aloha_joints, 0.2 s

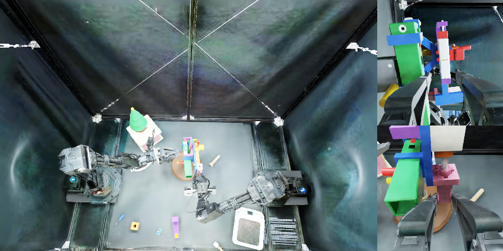R joints 23 26 5 116 -98 -53, 35 -52 177, 95 4 -30, 4 -100 0, 17. L joints 19 0 59 1 -62 -93, 131 56 222, 31 -95 5, 3 6 100, 32. Camera -217 19 1256, 44 -1 -90, 1 -100 2
[0.337, 0.002, 1.024, 0.020, -1.080, -1.621, 0.51, 0.396, 0.454, 0.093, 2.019, -1.703, -0.925, 0.27]

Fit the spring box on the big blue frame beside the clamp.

[0.337, 0.002, 1.024, 0.020, -1.080, -1.621, 0.51, 0.390, 0.487, 0.042, 2.036, -1.748, -0.936, 0.00]
